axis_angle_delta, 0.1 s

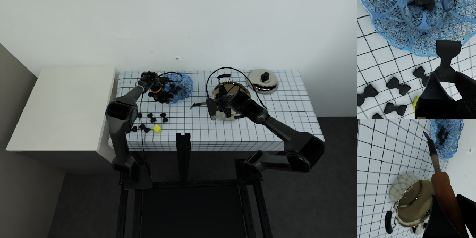R 267 -140 270, 55 16 -82, 78 24 57, 30. L 373 121 119, 8 -26 -96, -32 -92 22, 32. Camera -197 43 1008, 46 1 -89, -3 -100 -2

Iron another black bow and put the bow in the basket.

right position: -0.8 -1.5 0.8; rotation: 0.88 -0.42 -0.22 1.7; gripper: 0.0
left position: 3.5 -2.1 -0.9; rotation: 0.28 -0.45 0.85 6.4; gripper: 0.0
